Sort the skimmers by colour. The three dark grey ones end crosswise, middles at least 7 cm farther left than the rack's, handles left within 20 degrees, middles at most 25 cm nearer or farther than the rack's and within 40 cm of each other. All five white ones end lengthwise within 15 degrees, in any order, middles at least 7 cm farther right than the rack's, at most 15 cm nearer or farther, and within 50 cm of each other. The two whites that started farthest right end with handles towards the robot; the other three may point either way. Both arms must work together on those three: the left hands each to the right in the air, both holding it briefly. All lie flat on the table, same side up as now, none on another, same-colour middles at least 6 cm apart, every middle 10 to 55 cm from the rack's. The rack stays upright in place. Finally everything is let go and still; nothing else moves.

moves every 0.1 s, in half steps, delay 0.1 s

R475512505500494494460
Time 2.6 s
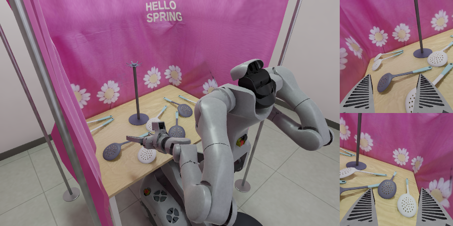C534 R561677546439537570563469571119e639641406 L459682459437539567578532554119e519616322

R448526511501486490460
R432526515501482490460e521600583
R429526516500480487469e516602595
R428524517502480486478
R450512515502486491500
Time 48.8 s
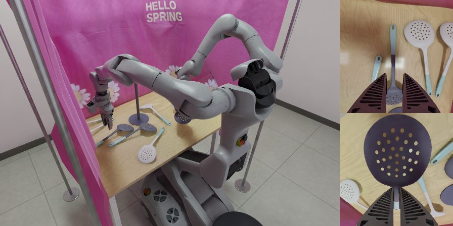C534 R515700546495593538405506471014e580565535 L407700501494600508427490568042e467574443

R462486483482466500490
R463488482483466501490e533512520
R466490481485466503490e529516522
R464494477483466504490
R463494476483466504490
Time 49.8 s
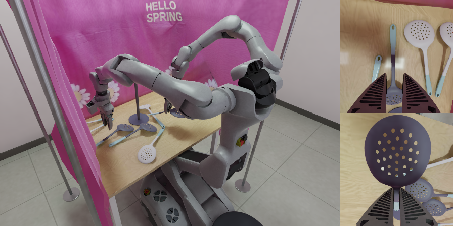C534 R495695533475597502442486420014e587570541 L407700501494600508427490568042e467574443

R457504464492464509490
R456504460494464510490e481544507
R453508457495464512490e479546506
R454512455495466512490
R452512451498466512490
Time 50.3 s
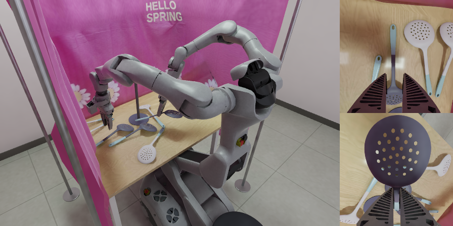C534 R482694523466593487473478406014e583578542 L407700501494600508427490568042e467574443

R451512450501466511490
R469512466500478506490
R469512466500480506490e477530493 L490502505502498501500
R455512457502474510490e472534492 L481506510505498504500
R464516462501480508490 L482506511505498504500
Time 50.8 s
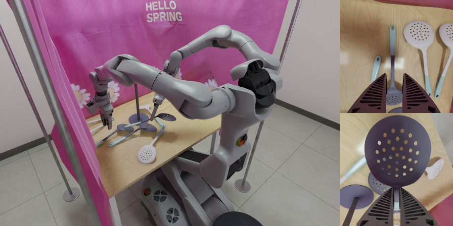C534 R471695512463590479499477403014e575584540 L406700502493599509427489567042e467574443

R463516460504480508490 L476506513505496507500
R452514454507476511490 L464508517508494509500
R454514453504478511490 L469508515508494509500
R454516453505478510490 L470510514506494508500
R449516449507476511490 L469512515506494508500
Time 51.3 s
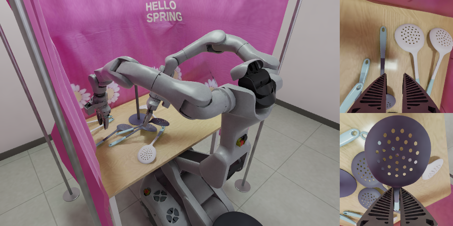C534 R461699502460588475520482404014e568589536 L398702505486598514426481564042e466576443

R449516446507476511490 L467510514506494508500
R452520449507478511490 L469510515506494508500
R449522446507476511490e463540469 L467510517508494509500
R450522444507476511490e465542467 L467512514508494509500
R455528448507478511490 L468510512508492506500
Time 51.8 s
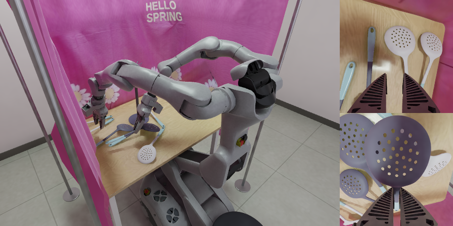C534 R448702490457586472541491409014e559595528 L390704509477596518425471560042e466580444

R453530447507478511490 L467510514508492506500
R458532451508480509490 L468510512506494508500
R473526467506486505490 L481508507503496505500
R483528477503490503490 L484506507503496503500
R486534486502492504490e493544484 L482504509505496504500
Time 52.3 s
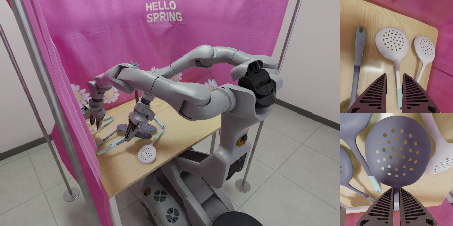C534 R438708480455584470555499416014e552603520 L383706511471593522424464555042e465584445

R487534484502494504490e496546486 L485506508505496504500
R492528485502496501490 L489506507
R493522489502496501490 L489504504
R495518490 L495504506502498501500
R495518496502496501490 L498504506
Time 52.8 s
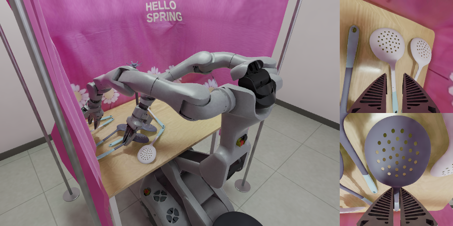C534 R435713476454583469559502419014e550611517 L379707513468592523424461552042e465587446

R497516497 L497502503
R497514497e501526493 L497502503502498501500
R498514496502496501490e502528494 L499502504
R501518496 L499502504
R500512497 L497502503
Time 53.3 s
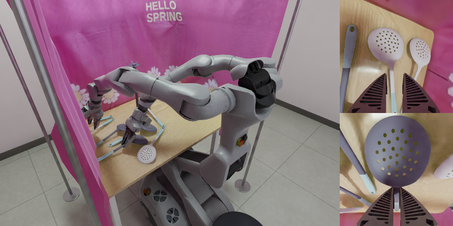C534 R434716475454583469561504421014e550615515 L378708513467591523424460551042e465588447

R498506499
L503500503
L505500504
L502500504
L502500504
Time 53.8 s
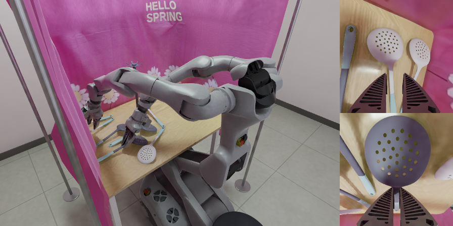C534 R434717475454583469561503421014e550616514 L377708513467591523424460551042e466588447

hold
hold
hold
hold
R500500500500500500531
R500500500500500500531
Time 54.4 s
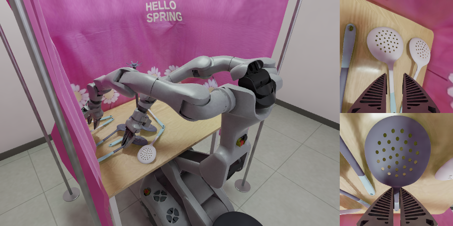C534 R434717475454583469561504421016e550616514 L378708514467591524424460551043e466589447

R500500500500500500525
R500500500500500500505
hold
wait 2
R509474511500502500500
R517450520500506497500
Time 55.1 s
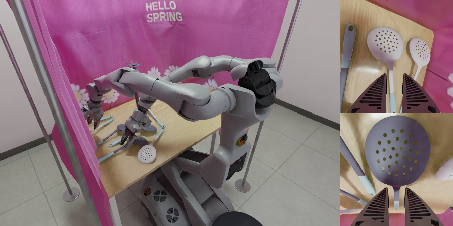C534 R434717475454583469561504421043e550615515 L378708514467591524424460551043e466589447

R519436548498520493500
R524440570495532490500
R523462578495538490500
R520480575495538490500
R521494568495538490500e519512521
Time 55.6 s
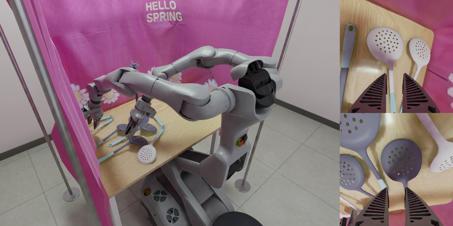C534 R439706488453585476541497409043e554607524 L378708514467591524424460551043e466589447

R518498568495538490500e519518518
R525514563492538491500
R518512565492540494500
R518514562492538494500
R519514561492538494500
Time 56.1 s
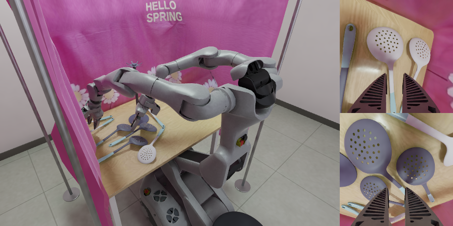C534 R443706506453587489507491401043e559610528 L378708514467591524424460551043e466589447

R521512568494540495500
R520510569494540495500
R522508566494538495500
R521506568494536495500
R515502544495522496500
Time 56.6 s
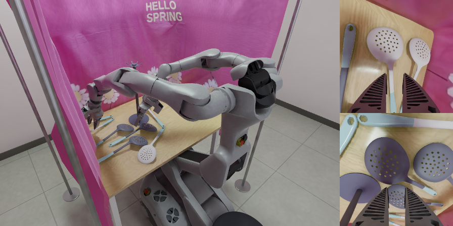C534 R448709523456590500472487405043e563615532 L378708514467591524424460551043e466589447

R516500545497522497500
R522500558495530496500e518518510
R519500548497526497500e515518507
R525504548495524496500
R527500555495526496500
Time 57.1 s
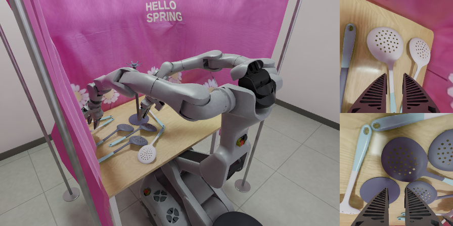C534 R453710536459591508452486414043e567617534 L378708514467591524424460551043e466589447

R523498556498526496500
R526496556498526496500
R529494559497526495500
R529494561497524495500
R516494534498514499500
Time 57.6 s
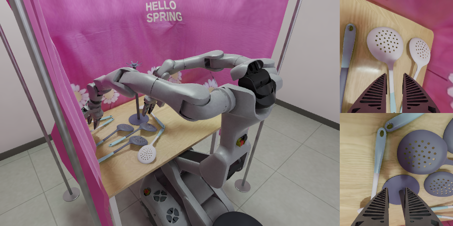C534 R461710551466593514433487427043e569618536 L378708514467591524424460551043e466589447

R512494526500512497500
R515494526500512497500e501508498
R514494527500512497500e503508500
R516500524500510497500
R511498518498508499500
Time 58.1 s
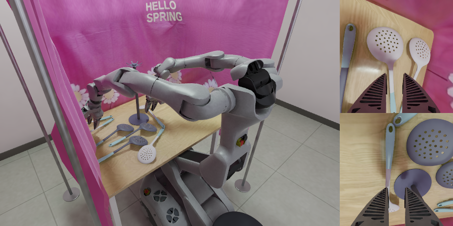C534 R465709559471594518425489435043e570619536 L378708514467591524424460551043e466589447

R510496513498506499500
R508496512498506499500
R504496508
R502494507500504500500
R502494507498504499500
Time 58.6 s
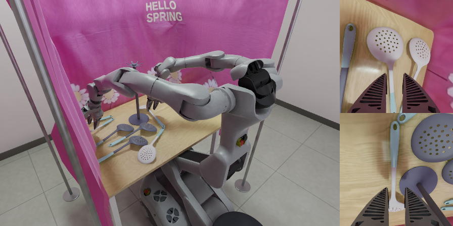C534 R467709562473594520422491438043e570619536 L378708514467591524424460551043e466589447

R502494507498504499500
R502494504
R500494500
R498494499
R497494497
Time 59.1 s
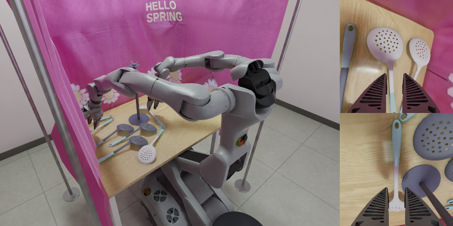C534 R468709564474594520421491440043e569619536 L378708514467591524424460551043e466589447

R497494497
R498496499
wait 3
R499518502500502500500
R496532505
R496538505
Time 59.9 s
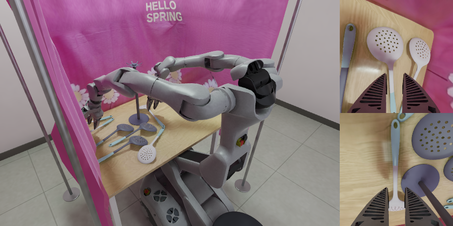C534 R467709564474594520420490440043e569619535 L378708514467591524424460551043e466589447

R500536503503500500500
R502530501
R502526501
R502522504
R503520505
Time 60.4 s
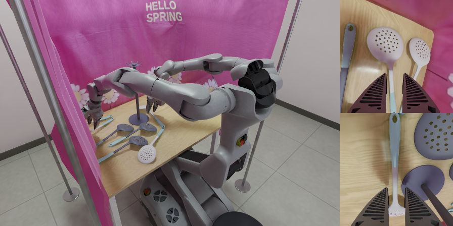C534 R466715565473594520420490441043e568622533 L378708514467591524424460551043e466589447

R503518503501502498500
R504518501
R503518503
R503516505
R503512503
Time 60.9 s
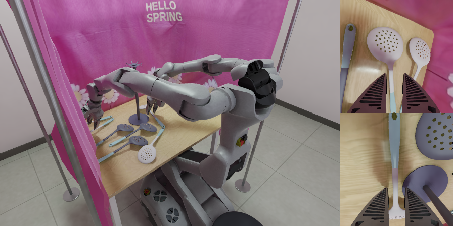C534 R466718565473594521419490442043e567623532 L378708514467591524424460551043e466589447

R504508501
R504508501
R504508501
R504508501
R502504501
hold
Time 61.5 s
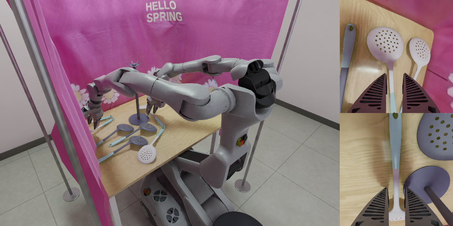C534 R466719565474594521419491441043e567624532 L378708514467591524424460551043e466589447

hold
hold
hold
R500500500501500498460
R500500500501500498460
R500500500500500500477
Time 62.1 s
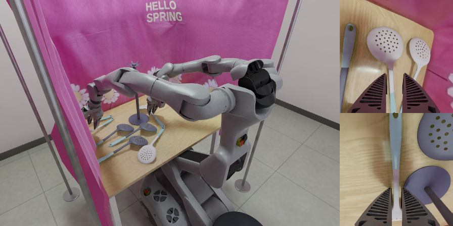C534 R466719565474594522419491441019e566624531 L378708514467591524424460551043e466589447

R502500501500500500487
R500500500500500500487
R500500500500500500487
R501456498
R501410498
R493426502
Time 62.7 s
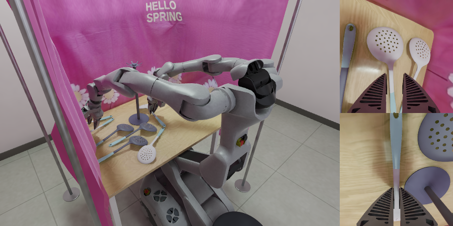C534 R467715565475594522419492441014e567623532 L378708514467591524424460551043e466589447

R493468505
R497492500
R496494499
R496494499
R496494499
R497496497
hold
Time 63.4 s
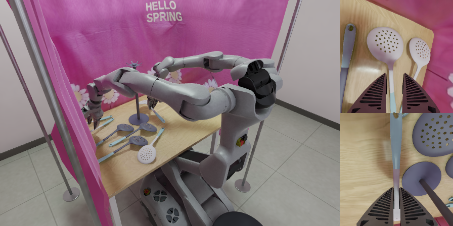C534 R466709565475594522419492441014e568619535 L378708514467591524424460551043e466589447

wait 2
R522504511500492500490
R541508519500486500490
R546510526503488500490
R528520516501494498490
R515530507
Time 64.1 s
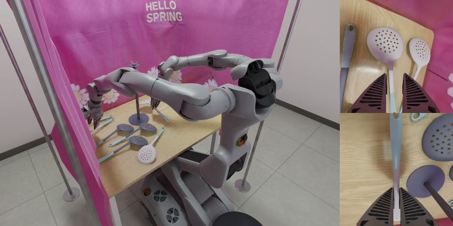C534 R472709568472594520424491436014e574618539 L378708514467591524424460551043e466589447

R510534503
R509530502
R507524504
R507522504
R507520504
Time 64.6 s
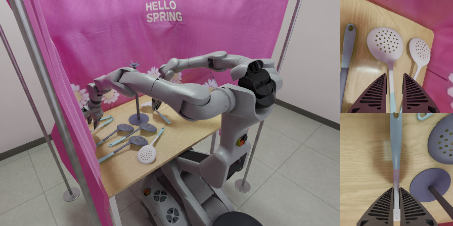C534 R473714568472594519424491435014e575620539 L378708514467591524424460551043e466589447

R506520505
R506518505
R506518502
R506516502501498498490
R506512502
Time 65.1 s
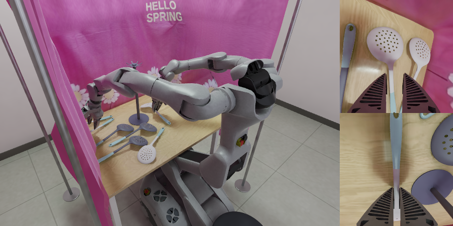C534 R473717569472594519424491435014e575621538 L378708514467591524424460551043e466589447

R506510502
R507508501
R507508501
R507508501
R504506501
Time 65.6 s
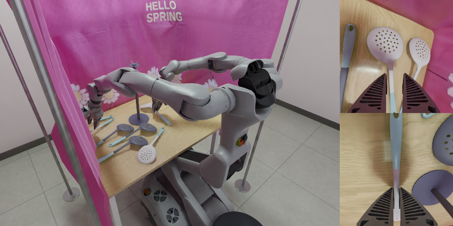C534 R473717569472594519425491435014e575622538 L378708514467591524424460551043e466589447

R503504500
hold
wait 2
R500500500500500500531 L497516500502500501500
R500500500500500500531 L496532502
R500500500500500500525 L497536503
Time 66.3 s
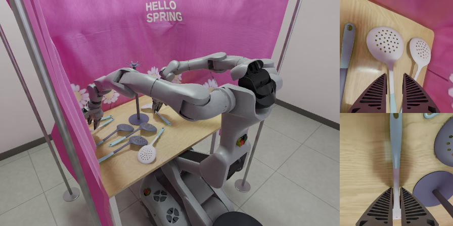C534 R474718569473594520425492435029e575622538 L377710514467591524424459551043e466590448

R500500500500500500505 L497530503
L499524504
L500520503
L500516503
L502514501
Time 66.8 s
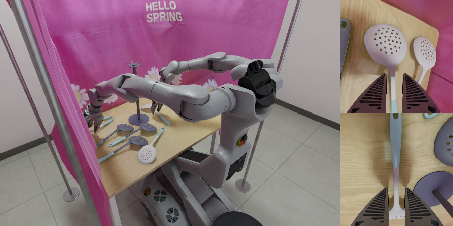C534 R474718569473594520425492435043e575622538 L376716514466591524424459551043e467597449

L503512503
L502512504
L500510503
L502510501
L502506501
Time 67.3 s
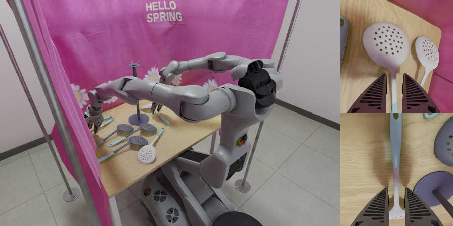C534 R474718569473594520425492435043e575622538 L376718514466591524424459551043e467600451

L503502503
hold
hold
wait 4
R503470497 L500500500500500500460
R508442494 L500500500500500500460
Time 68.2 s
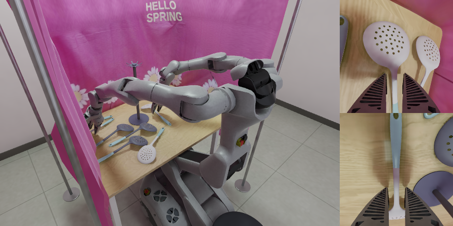C534 R474718569473594520425492435043e576621539 L376719514467591524424459550033e467600451

R504430495 L500500500500500500477
R505418497 L502454501502500501487
R505402494 L502408501502498501487
R501432498 L488422498500498503487
R497470503 L490468499
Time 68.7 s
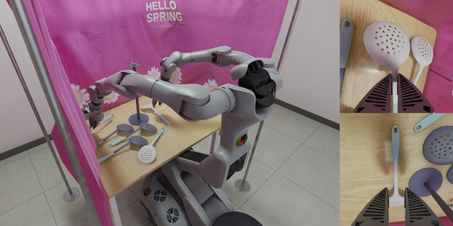C534 R477701567473594520425492435043e579614543 L377709515467591525424459550013e466592448

R497492500 L495500493
R497494497 L495500493
R497494497 L495502493
R497494497 L495502493
R496494499 L494502495
R498496499 L495500496
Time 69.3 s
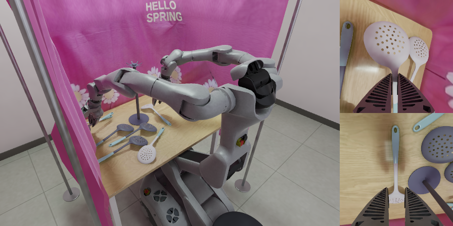C534 R477699567473594520425492435043e580613543 L377707515467591524424459550013e466589448

L497500497
hold
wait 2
L527496496496508499490
L553492493494516498490
L568484500493522496490
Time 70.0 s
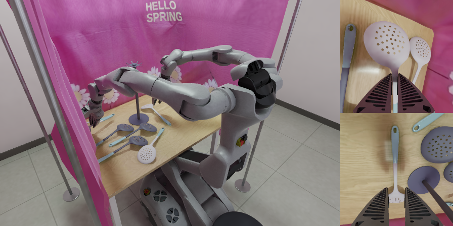C534 R477699567473594520425492435043e580613543 L380708514468592523426460554013e466587447

L571482500493524496490
L576484504493524496490
L549486505497514497490
Re502486504 L549486507497516497490
Re502484504 L561490502495522496490
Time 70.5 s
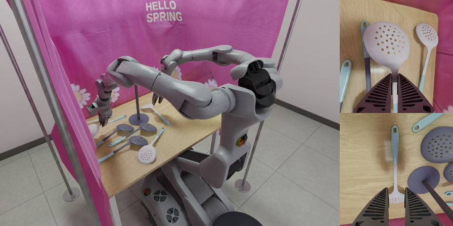C534 R477699567473594519425492435043e580613543 L396706513474594522435466568013e466575442

R497496503 L576488507495524496490e499466476
L549490505497516497490e496480480
R512500492500496500500 L550490503498514496490
R522498487501490498500 L566492503497520495490
R526494488501490498500 L579488509497526495490
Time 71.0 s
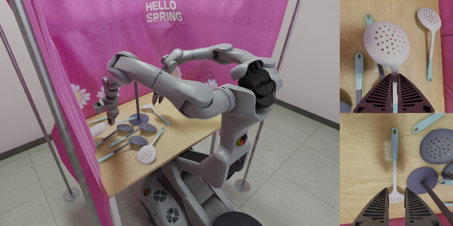C534 R478698565472594519426492433043e582611544 L410704513480595522447470579013e466569439

R518496494501494498500 L549492505497516497490
R526494488501490498500 L550492506497516497490
R537492479501484498500 L566492506498522496490
R543490474501482498500 L579490509498526496490e499484483
R529494485501488498500 L549492507498516496490e496492486
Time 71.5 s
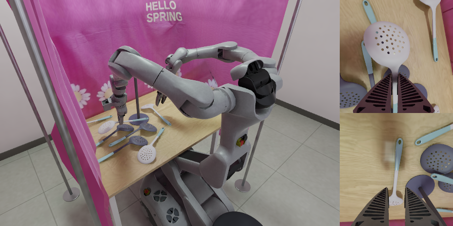C534 R484696561471594517434492426043e588609547 L425702514487596523462473589013e468564437

R527494484501488498500 L550494509500514494490
R534492476501484498500 L563494512501522496490
R540490468500482497500 L579490515501526496490
R527494481500490497500 L552492513503516497490
R522494480501488498500 L551492517503518497490
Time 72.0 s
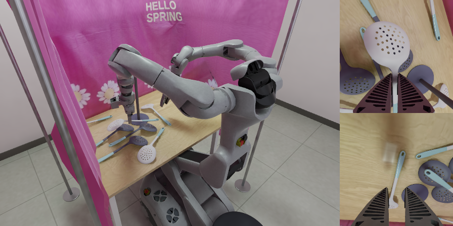C534 R491693555470594513443493418043e596607549 L439701516494597524476475594013e468561435

R529492469501484498500 L565492519503522497490
R534490463501482498500 L580490523504526495490
R522492477501488498500 L552492516503518497490
R518492473500488500500 L551494517503516497490
R518488463500484500500 L566492522504522498490
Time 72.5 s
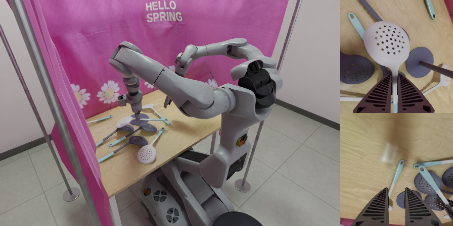C534 R496691548469594511453495412043e600605550 L452700519500596526491474596013e469560435

R522486456501482498500 L580492526505526497490
R515490473501488498500 L551494517504516495490e498502499
R510490469500488500500 L551496517505516497490e497504497
R511488457500484500500 L563498519505522497490
R511488447500482500500 L580496526507526495490
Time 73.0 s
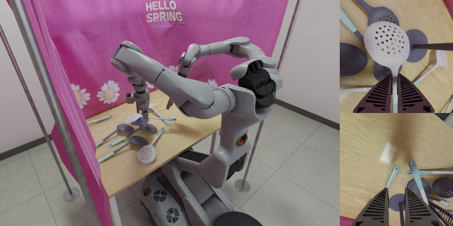C534 R500688539468594508465496406043e603603551 L466699524506595530507470595013e470559436

R507492467500488500500 L552498516504516498490
R505504470500490500500 L551500517504514498490
R503512463500488500500 L563498528510520498490
R501516456500486500500 L573498528510524498490
R502514467500490500500 L552500516505516497490
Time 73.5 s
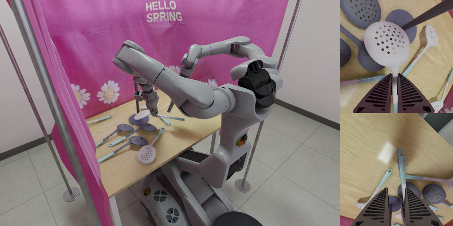C534 R501688530467594505476497403043e603603551 L480698530513593534522463590013e471559438

R497526482 L528500508501506498490
R491534492 L512500502
R491536495 L507498501
R494534498 L506498502
R497530497e493524496 L504498501
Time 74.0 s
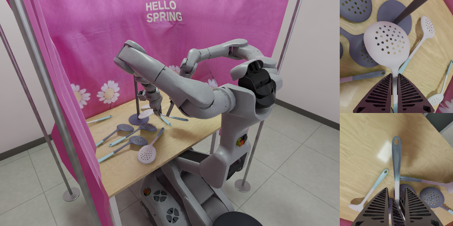C534 R499693527466594504479497402043e601606550 L485698531515593535526462589013e472559439

R500526497e494520498 L504498501
R503522497
R503518497
R500516497
R500516497
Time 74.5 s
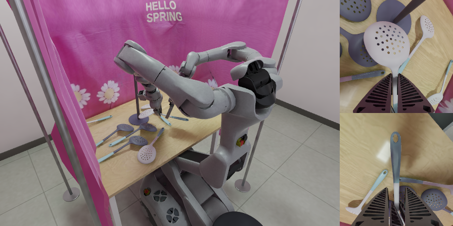C534 R497697527466594504479497402043e600610550 L485698531515592535526462589013e472559439

R501516498
R501516498
R504512498
R505510497
R505508497
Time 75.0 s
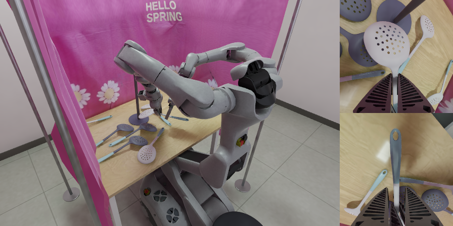C534 R497699527466594504479497402043e599611549 L486698531515592535526462589013e472559439

R504508498
R504508498
R505508497
hold
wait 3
R500500500500500500460
